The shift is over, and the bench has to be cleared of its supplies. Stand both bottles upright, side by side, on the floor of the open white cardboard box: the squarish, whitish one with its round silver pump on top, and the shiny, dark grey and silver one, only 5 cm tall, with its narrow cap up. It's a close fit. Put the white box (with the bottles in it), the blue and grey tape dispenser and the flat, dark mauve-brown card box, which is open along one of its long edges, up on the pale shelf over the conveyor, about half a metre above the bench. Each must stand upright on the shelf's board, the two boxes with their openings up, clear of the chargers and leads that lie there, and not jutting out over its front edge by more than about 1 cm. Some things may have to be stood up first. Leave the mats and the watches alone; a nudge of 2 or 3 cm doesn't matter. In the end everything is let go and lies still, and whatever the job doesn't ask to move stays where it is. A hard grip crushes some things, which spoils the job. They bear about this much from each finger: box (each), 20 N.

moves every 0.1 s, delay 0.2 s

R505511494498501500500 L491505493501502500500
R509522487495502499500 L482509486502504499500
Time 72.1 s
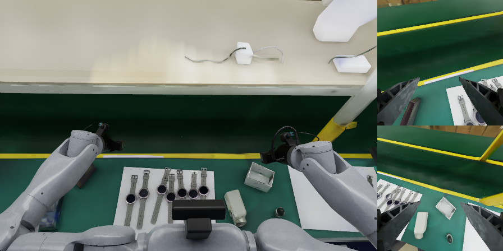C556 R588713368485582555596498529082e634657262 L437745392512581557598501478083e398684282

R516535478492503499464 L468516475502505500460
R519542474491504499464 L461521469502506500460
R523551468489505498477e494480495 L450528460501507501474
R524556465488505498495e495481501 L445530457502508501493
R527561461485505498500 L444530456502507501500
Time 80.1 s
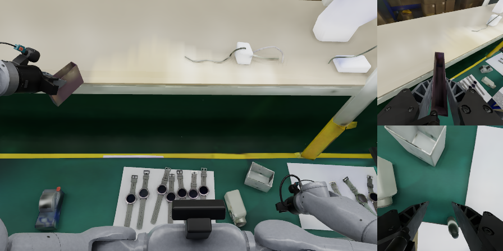C556 R614771335498599517599500513046e634655269 L423643382534570563588499453022e423615270

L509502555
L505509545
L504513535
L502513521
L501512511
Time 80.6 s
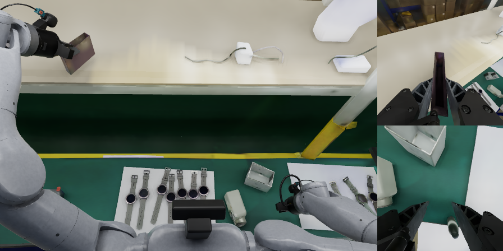C556 R614771335498599517599500513046e634655269 L427641409534571562588500452022e428615297

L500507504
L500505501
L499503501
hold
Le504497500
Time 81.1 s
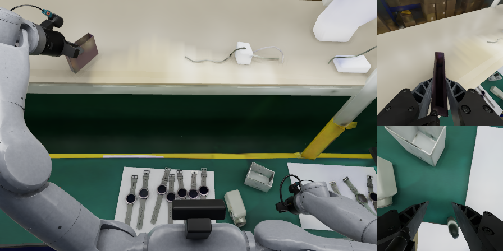C556 R614771335498599517599500513046e634655269 L428645412534571562588500452022e429616301

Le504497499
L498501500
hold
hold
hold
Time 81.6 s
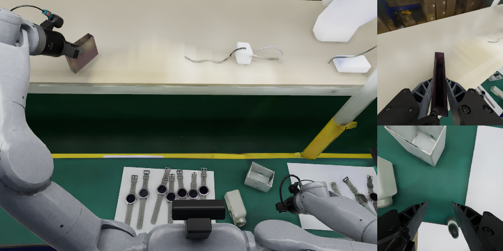C556 R614771335498599517599500513046e634655269 L428645412534571562588500452022e429616301

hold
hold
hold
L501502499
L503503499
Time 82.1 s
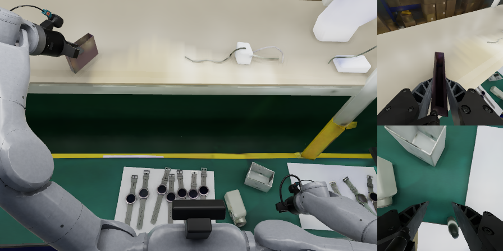C556 R614771335498599517599500513046e634655269 L428645412534571562588500452022e430616301

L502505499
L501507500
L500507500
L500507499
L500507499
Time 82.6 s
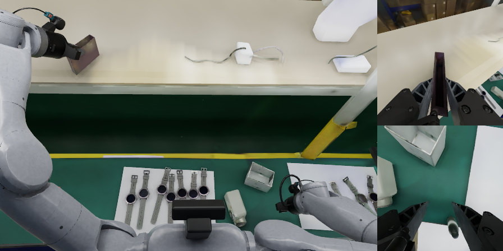C556 R614771335498599517599500513046e634655269 L428647412533571562588500452022e429615300

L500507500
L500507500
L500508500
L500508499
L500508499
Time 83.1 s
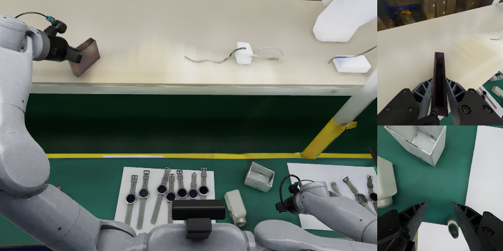C556 R614771335498599517599500513046e634655269 L428649412534571562588500452022e428616299

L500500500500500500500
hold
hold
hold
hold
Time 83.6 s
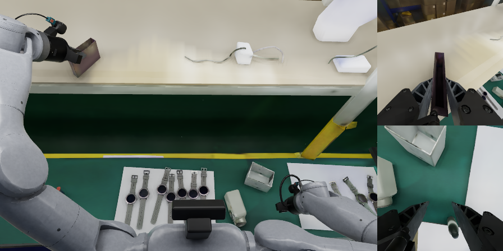C556 R614771335498599517599500513046e634655269 L428649412534570563588501452022e428616299

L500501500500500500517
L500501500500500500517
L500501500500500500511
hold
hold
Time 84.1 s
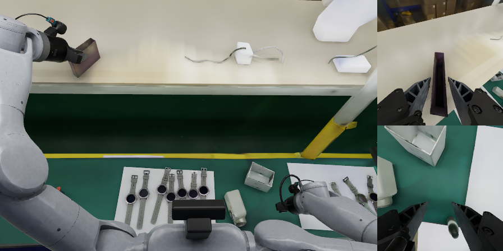C556 R614771335498599517599500513046e634654268 L428649412534570563588501452037e428616298

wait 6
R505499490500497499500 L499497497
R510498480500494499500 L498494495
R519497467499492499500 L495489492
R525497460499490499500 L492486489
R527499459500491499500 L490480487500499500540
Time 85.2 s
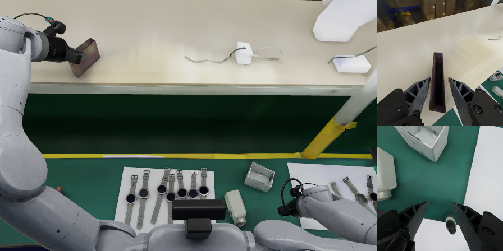C556 R617770329496598517598500522046e633650266 L428648410534570562587501451038e428615297

R527500461500492499500 L490477485500499500540
R519501471499494499500 L490478487501499500531
R513502481499496499500 L491480488501500500512
R506501492 L494486491
R504500496 L495489495
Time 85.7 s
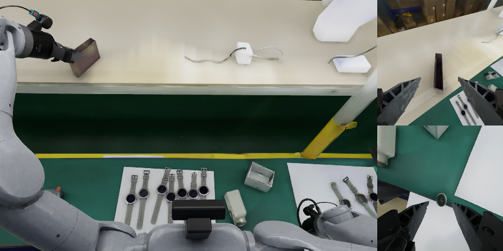C556 R626771315494598517593500536046e629642262 L424639404534570562587500452080e428614294

R502499499 L497495498
R502499499 L498498500
R502499499
hold
hold
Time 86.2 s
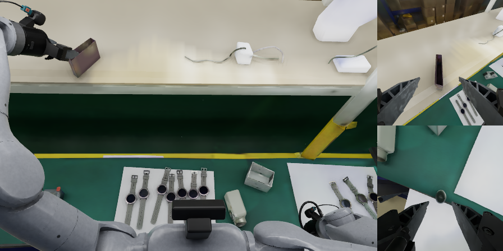C556 R627771313494598517593500537046e629641262 L423635402534570563587501451082e428614294

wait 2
R500503501500503500500
R500506502499506500500
R498510504499506501500
R496513505500504501500
R496514504
R496514503
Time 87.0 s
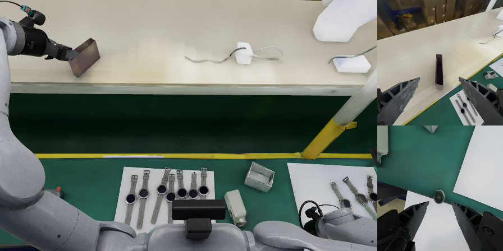C556 R628773314496599516595499530046e629643263 L423635402534570563588501452082e429613294

R497510503
R497507503
R497503503
R497502502
R497501502
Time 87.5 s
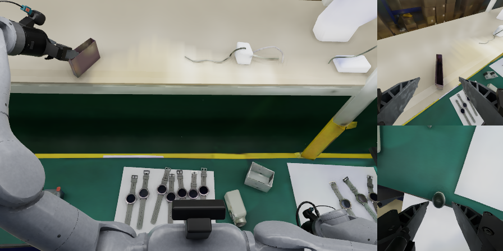C556 R628778314496599516596500529046e631647265 L423635402534570563588501452082e429613294

R497501502
R497501501
R497501501
R498500501
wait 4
R500500500500500500492
R500500500500500500492
R500500500500500500484
R500500500500500500484
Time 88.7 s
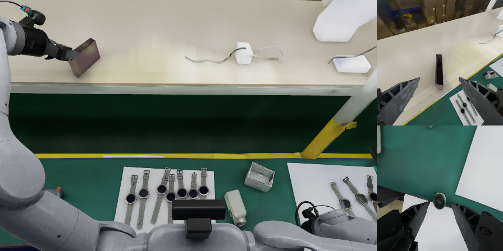C556 R627778314495599516596500529041e632647265 L423635402534570563588501452082e429613294

R500500500500500500484
R500500500500500500484
R500500500500500500492
R500500500500500500492
R500495501500500500492
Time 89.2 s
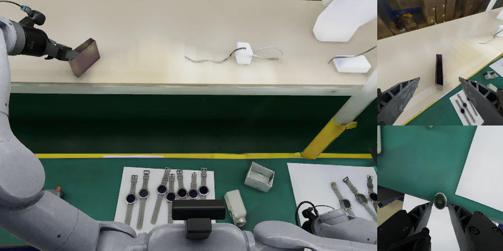C556 R627778314495599516596500529029e631647265 L423635402534570563588501452082e429613294

R500490501
R501483505501498501490
R501479509501496502490
R501475521502492503490
R499473529503489505490
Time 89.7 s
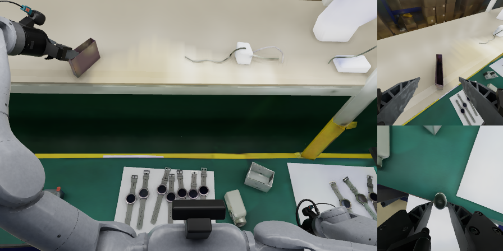C556 R625773317491598516595503532029e631645264 L423635402534570563588501452082e429613294

R498472541504485506490
R495473549505482507490
R489474556506480506490
R485475558506479506490
R480476557505478503490
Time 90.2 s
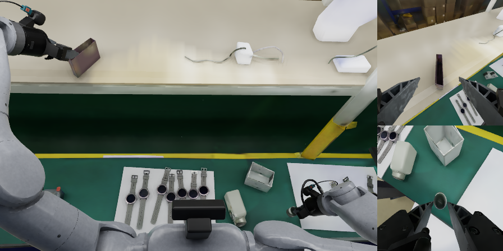C556 R621761334476596517583511555029e632647266 L423635402534570563588501452082e429613294

R477479556505479501490
R469485553504480498490
R465490550503482495490
R458497544502484494490
R457503540501487493490
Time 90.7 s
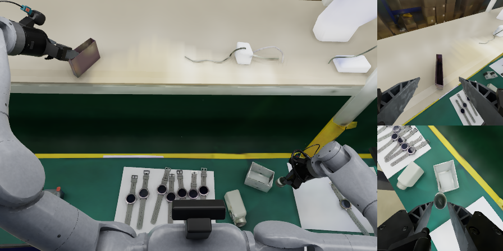C556 R608750362472595511553506585028e635666281 L423635402534570563588501452082e429613294

R460507531500490493490
R465507525500493494490
R476507515500496496490
R484506509500498498490
R494503504
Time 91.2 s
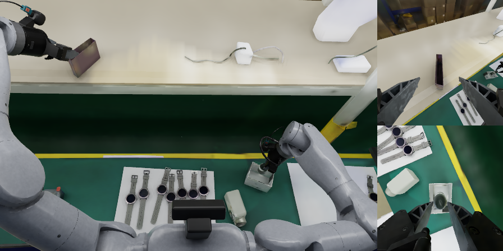C556 R593753374483598507540500592028e632685297 L423635402534570563588501452082e429613294

R498501502
hold
R502501500
R502501499
R502501500
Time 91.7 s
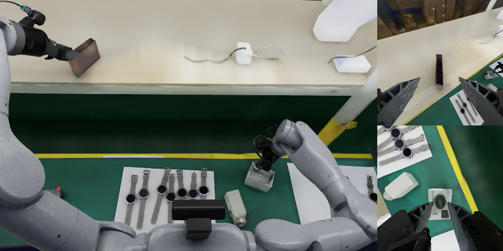C556 R590754376484599507539500592028e631687300 L423635402534570563588501452082e429613294

hold
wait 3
R500504499
R500507497500499501490
R499514497
R501519498
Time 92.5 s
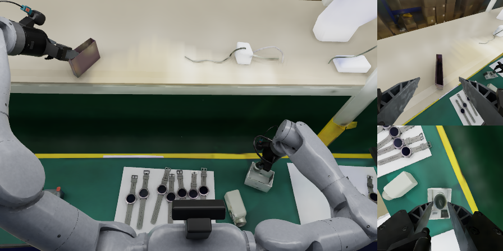C556 R590755375484598507538500592028e631687300 L423635402534570563588501452082e429613294

R500521498
R497522498
R496522499
R494522500
R494522500
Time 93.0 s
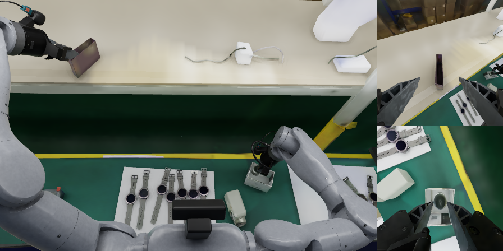C556 R590764375484598507538500592028e630690300 L423635402534570563588501452082e429613294

R494521500e497504504
R496519500e498503503
R499515501
R499511501
R498510499
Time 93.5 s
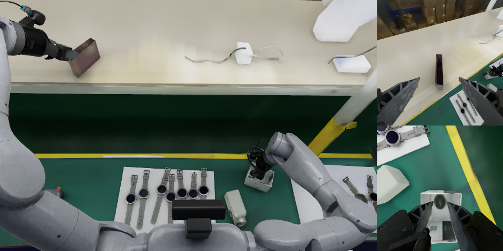C556 R589774376484598507538500592028e628693302 L423635402534570563588501452082e429613294

R498507499
R498505499
R499503499
hold
hold
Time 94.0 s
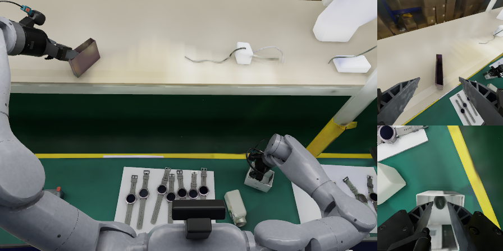C556 R589777376484598507538500592028e628694302 L423635402534570563588501452082e429613294

hold
R499501500501500500514
R499500500500500500506
hold
hold
hold
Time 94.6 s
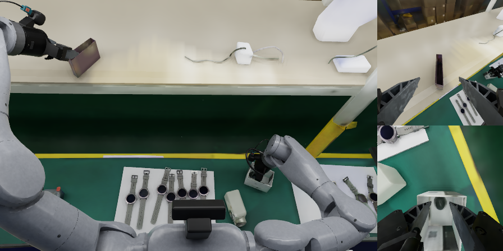C556 R588777375484598506538500592036e628694302 L423635402534570563588501452082e428613293

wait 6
R501496500 L495508492500499500500
R502492499 L491517484501498500500
R503484499 L486527475502497499500
R506478499 L485532470502497498500
R506473497502501501500 L483540465502497497500
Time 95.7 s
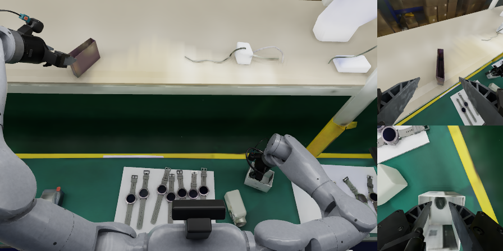C556 R588775375483598506538501592034e629692301 L419642397531570565589502455082e424615284

R506471494503501502500 L481546462502496497500
R506474486504503502500 L483551462501496497500
R505479480505505504500 L484552464501496498500
R503488469506508506538 L484554467501495498500
R503495462508510506538 L485555468501495498500e492524464
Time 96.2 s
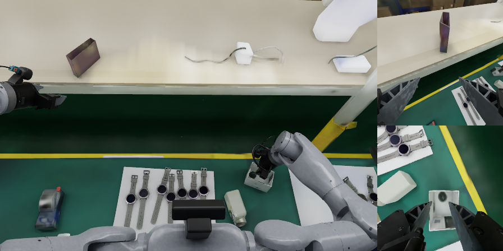C556 R588763372479597512541498591034e632684295 L410663380528567568592501462082e416623263

R502503452509511506524 L485557469501495499500e496521468
R501507447509513507506 L486556470501494499500
R500511441509516509500 L486557470501494499500
R497512440510518510500 L485558470500494499500
R491515439509521511500 L485559471500493499500
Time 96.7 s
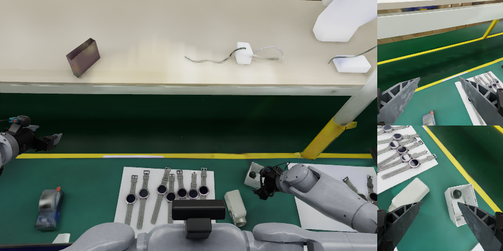C556 R585761355466587536560490580071e636659278 L402691365521565573596501471082e414632247

R486516440510522512500 L484559471500493499500
R480516444508523512500 L485560471500493498500
R475517449505523513500 L485560472501493499500
R473514461503519512500 L486561472501493499500
R475512469501516509500 L486561472501492498500
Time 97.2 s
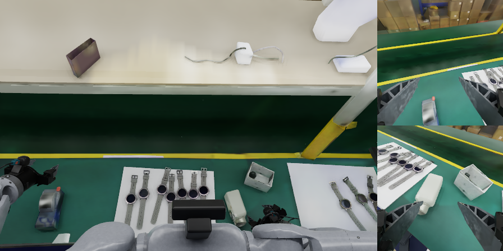C556 R580767327473567569589491544072e635655276 L392723349511563577599502484082e412637244

R481507482501511506500 L485561472501492498500
R484505488499506505500 L484561471501492499500
R493502495500503502500 L484559472502492499500
R497500498 L485557473502493498500
L488548478501494499500
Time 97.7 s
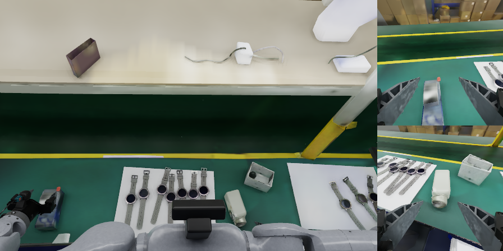C556 R573771319479564574596499528072e637669279 L383753335500560580600502499082e405646249

L490539482501495499500
L495526489501497499500
L497518492500498500500
L499508498
L500503500
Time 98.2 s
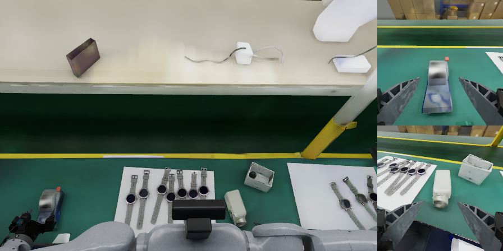C556 R572771318479564574596499528072e637670279 L379769327494558581600501507082e400657256

hold
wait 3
L500504505500501499500
L498507508
L498512512500502500500
L499516515
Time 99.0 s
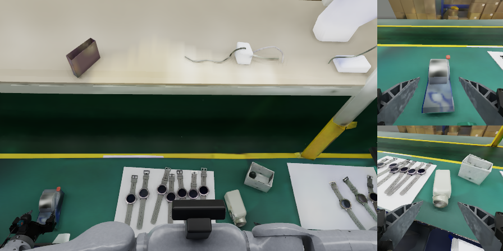C556 R572771318479564574596499528072e637670279 L378771328494558582600500507082e399660259

L500516516
L501514516
L500511514
L501510513
L500507510
